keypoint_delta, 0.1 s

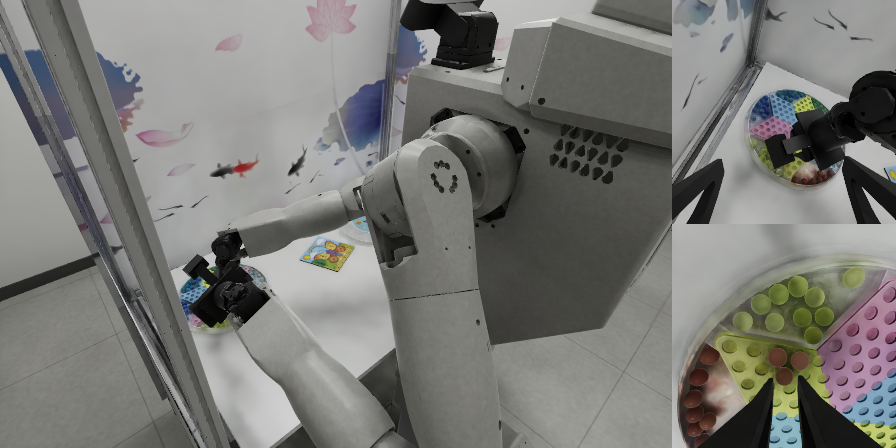R -310 791 748, -13 99 -6, -98 -11 18, 18. L -284 600 609, -60 46 65, 56 -34 76, 89. Camera 830, 0 56 83, 100 0 0

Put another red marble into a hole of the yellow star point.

R501493500505501500496501502 L499499499501499503496501496
